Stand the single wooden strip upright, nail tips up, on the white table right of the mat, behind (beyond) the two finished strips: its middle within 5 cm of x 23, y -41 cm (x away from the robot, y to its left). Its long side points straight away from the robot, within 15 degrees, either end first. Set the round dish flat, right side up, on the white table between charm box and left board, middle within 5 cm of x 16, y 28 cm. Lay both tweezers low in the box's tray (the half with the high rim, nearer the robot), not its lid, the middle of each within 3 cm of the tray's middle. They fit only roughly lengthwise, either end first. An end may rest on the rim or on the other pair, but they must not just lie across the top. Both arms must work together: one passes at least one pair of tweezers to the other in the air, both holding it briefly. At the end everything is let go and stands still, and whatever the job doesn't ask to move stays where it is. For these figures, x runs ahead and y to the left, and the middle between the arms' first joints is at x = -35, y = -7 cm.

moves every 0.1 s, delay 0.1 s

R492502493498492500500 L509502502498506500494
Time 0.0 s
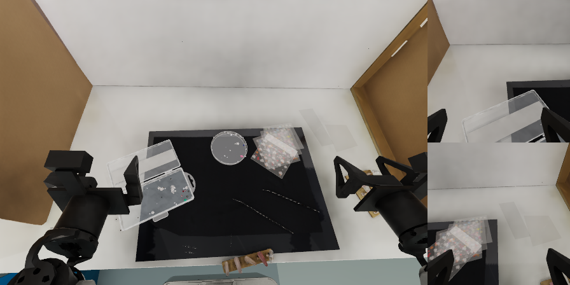C562 R578592291496537593600503503089e577580132 L455594289498538592600502502089e466581131

R481503485497484500500 L517505502496512500494
R477506479495477498492 L525506504495517501488
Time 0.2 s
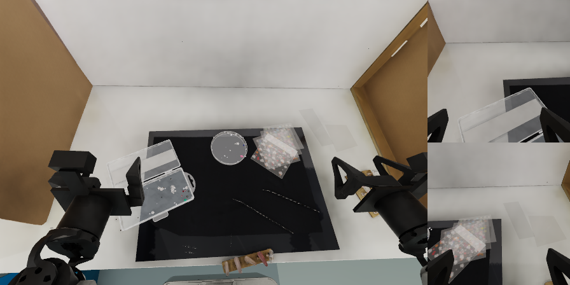C562 R576592291490538592599504509089e580580132 L458595289503540592600500497085e465581131

R476507476494476497492 L524506506495519503491
R484504483496483498495 L511503505497511502495
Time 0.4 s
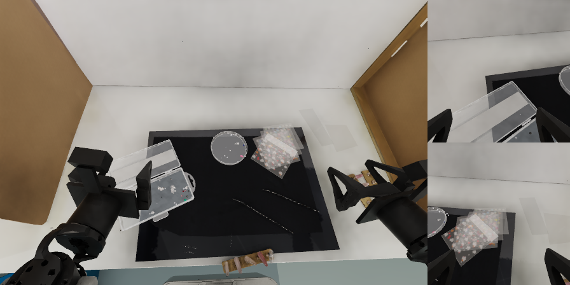C562 R572594287477541588597503524083e589578130 L465597290515544589599500484077e458582133

R483503482496483498495 L513503505497512502491
R476504479496479498495 L522506505496516502491
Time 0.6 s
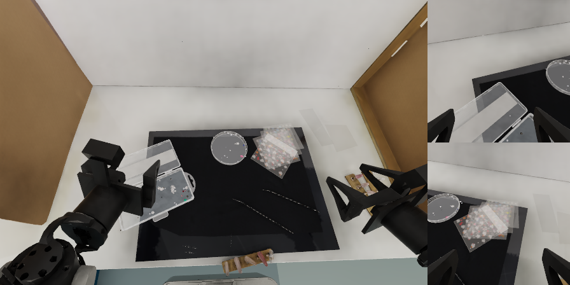C562 R570595284467544584594502535080e598576130 L468597291522545587597501475072e452582136

R481503482497483498500 L517506503497513502495
R484504482497483497495 L510503506497511503491
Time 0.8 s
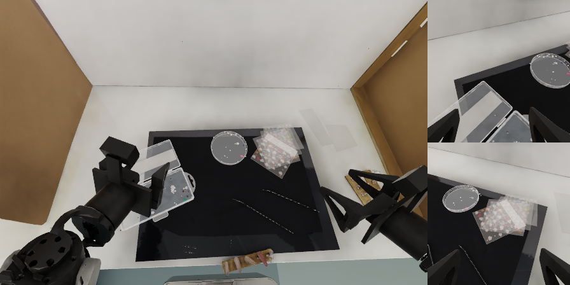C562 R565596280456547577588502548076e605575131 L475599291532548581593499463066e447582139

R477504479496479497495 L518504506496516504491
R481504483497483498500 L517504504497513503495
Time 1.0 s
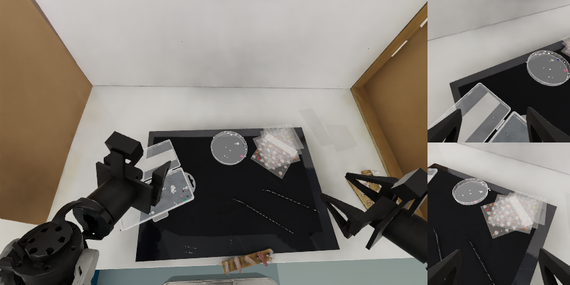C562 R562597277449549571582502558073e612573132 L478600292538550577590499456059e442583142

R485503484497483496495 L510502508498512504490
R477504479497478496495 L517505508497515504490
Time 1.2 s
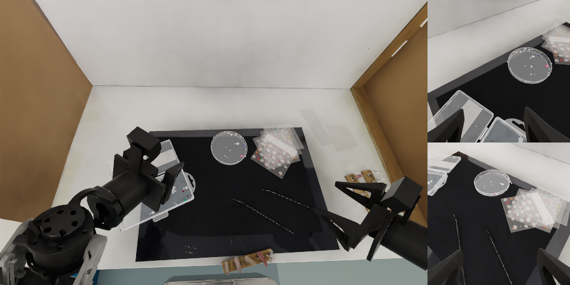C562 R559598273442552563574502567070e620570134 L482599294545552572585500447054e436583148

R472506474497473495492 L529511504495521504487
R478508476498473494495 L523508509496520505491
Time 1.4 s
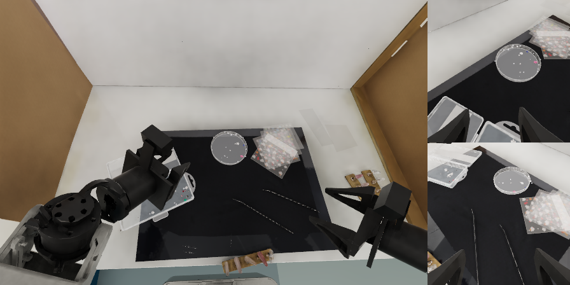C562 R555598270435554554566503575066e625569137 L487601293551555566579499439046e433582152

R479510478498473494492 L518506513497519506487
R478511478498474494495 L518509513498519507491
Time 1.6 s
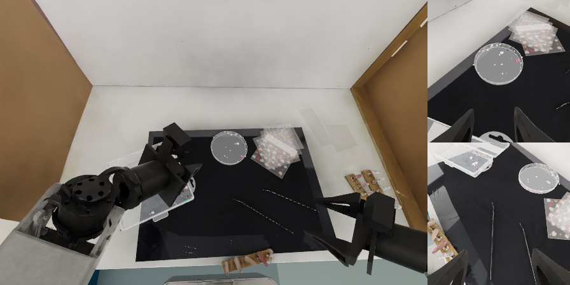C562 R549601263427558537546502589060e635566145 L495604294562558553566498425035e426582163

R480513481499474493493 L520513511498520507489
R480515482500474493500 L519515510498520506494
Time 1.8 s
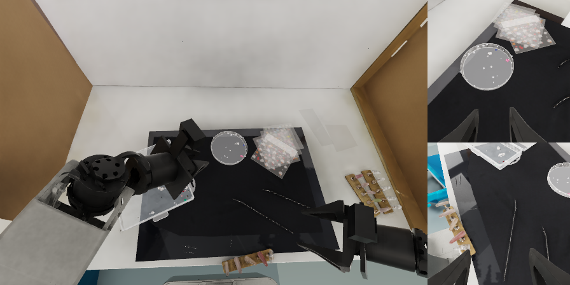C562 R545604258424562522529502596055e641564153 L501607295566562542555498416027e422581172

R482518484501474494500 L517517511499519506500
R484518486502475494500 L515518512499519507500
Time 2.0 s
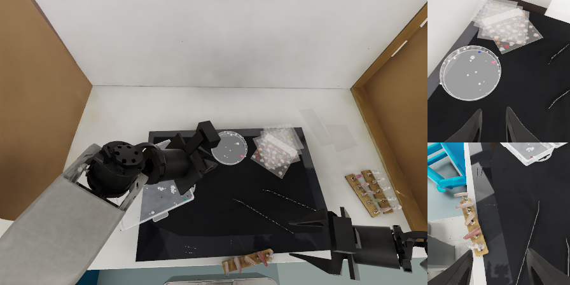C562 R540608254424565507511501599052e644564161 L506610295570565531542498409023e420580181

R491511493501484496500 L505510511500511505500
R492509496501487497500 L502507511501508503500
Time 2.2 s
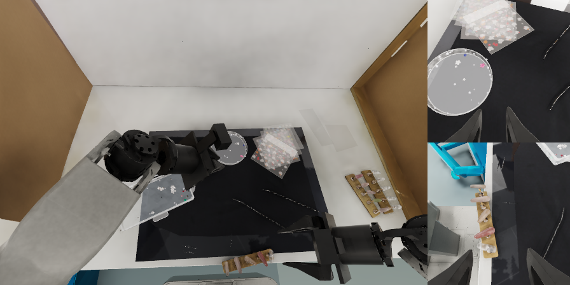C562 R538612251427568496495500600052e645564168 L510614296570568521530498405023e419578189

R490514491501484497500 L504510509501510503500
R491511490500488498500 L503513502499507503500
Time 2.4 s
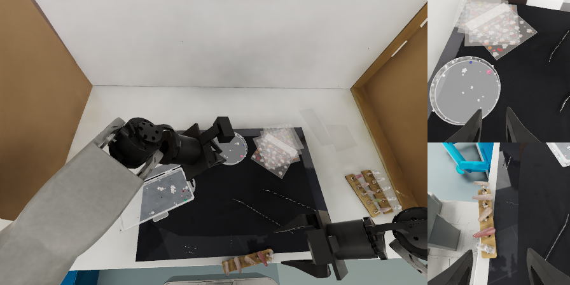C562 R537614250429570490486500599052e644565172 L511614299570569518524500403023e419577194

R496500499501496500500 L498504503
R498497501 L495499503
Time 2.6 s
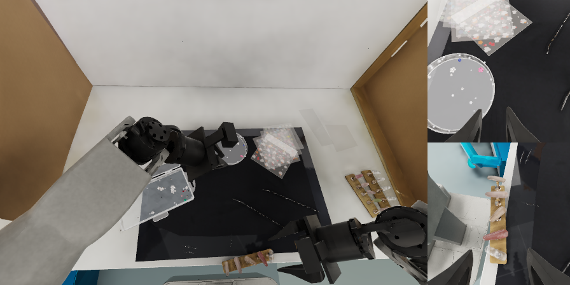C562 R536616248431571485479501598052e644565175 L512617299570570514520499402023e420577197

R497499496 L496500501
R497499496 L497501500
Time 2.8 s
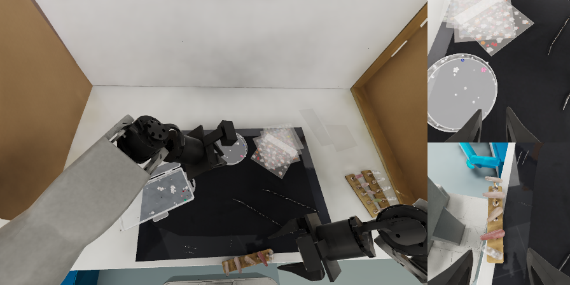C562 R536616249431570485479500598052e644566175 L512616299570570514520500402023e420577197

R497499496 L498500501
R497499497
R498499498
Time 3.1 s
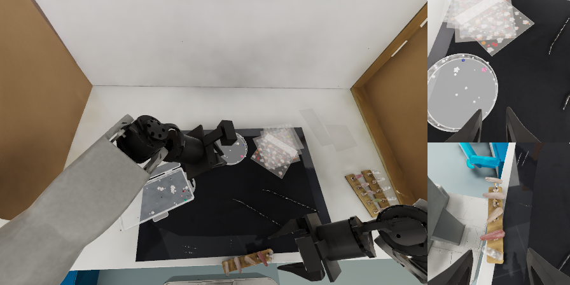C562 R536616249431571485479500598052e644566175 L512616299570570514520500402023e420577197

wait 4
R491509497 L508508501
R483518494 L516516502
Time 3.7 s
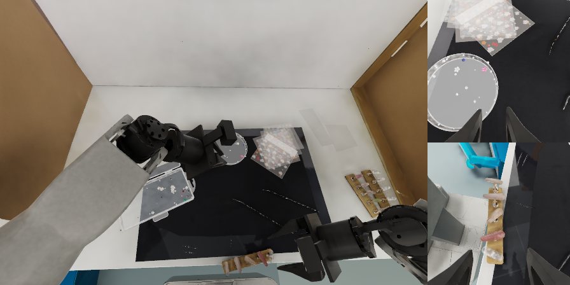C562 R535616248431571485478499598052e643566175 L512617299570570514520500402023e420577197

R476522492499500500494 L521520502
R476521493499500501494 L524518500
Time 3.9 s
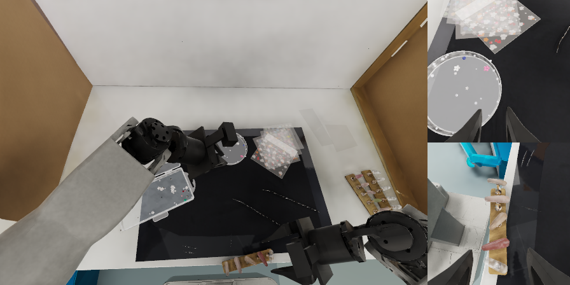C562 R532620246431571485478500597050e641568174 L514621300569571515521500402023e422578198

R481516497 L519514502
R485514498 L515511503
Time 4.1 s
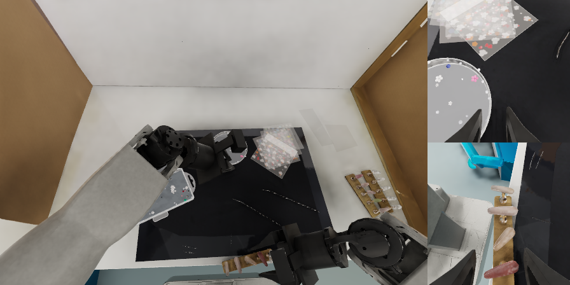C562 R528623244431571484477500597046e638570174 L518624299570570514520499402023e425579198

R489510499 L510509503
R492508500 L507508502
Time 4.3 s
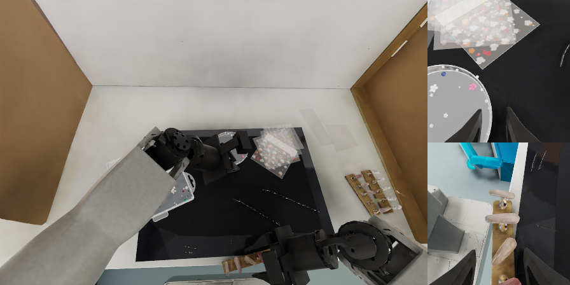C562 R525627244431571484478500598046e635572174 L522626300571569514520499402023e428580199

R495504501501500500485 L503507501500500501486
R498503500500500499485 L501504501500500501486
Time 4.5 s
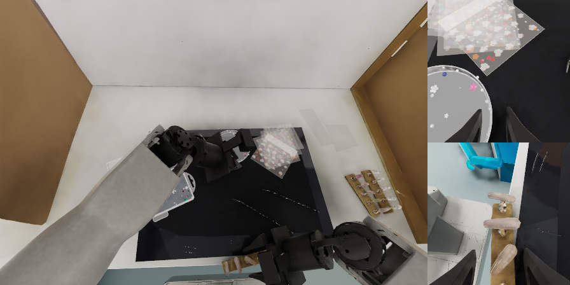C562 R524627244431570485478499598042e634573174 L523626301571569515520500402019e429581200

R499504498499500499483 L500504498499501501491
R500503497499500500491 L500505497
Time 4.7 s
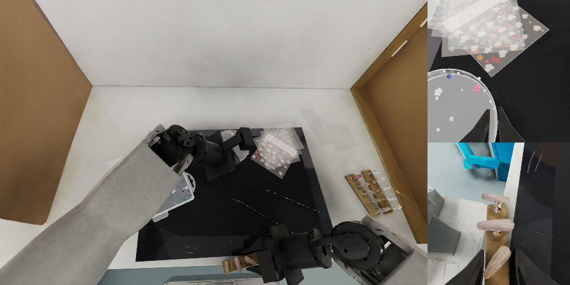C562 R523627245431571486479498598030e634573174 L523626302570569516521501402008e430581200

R500504496499500500474 L500504498499500501494
R500503498499500500478 L500504498499500501495
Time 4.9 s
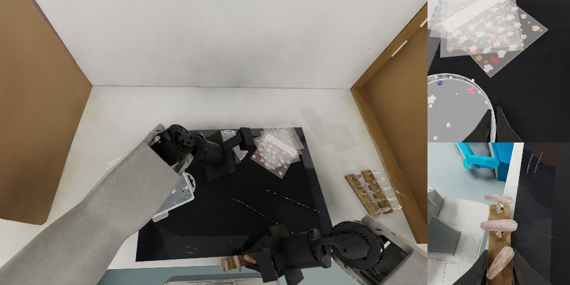C562 R523627245431571486479498598022e634573174 L523626302571569515520501402005e430581201

R501502499499500500479 L499504498
R500502499499500500479 L499504498
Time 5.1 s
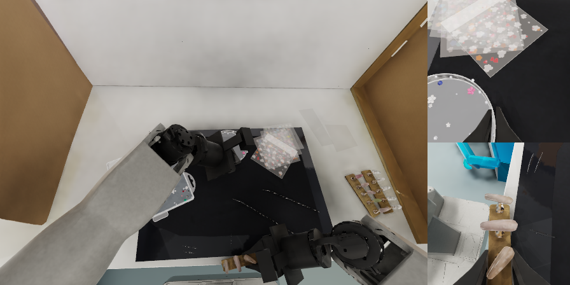C562 R523627245431571486478498598021e634573174 L523626302570569515520501402004e430581201

R500502499500500500479 L499504498
R501493499 L499494498
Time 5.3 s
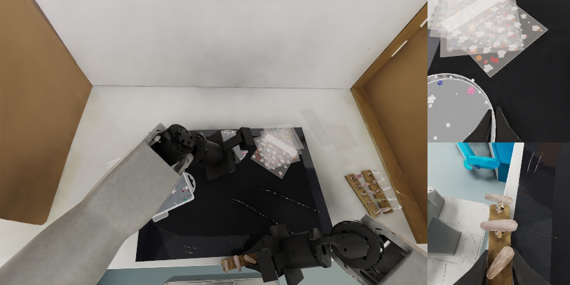C562 R523627245430570486478499598021e634573174 L523626302570569515520501402004e430581201

R501484499 L499485499
R503473503 L496474499
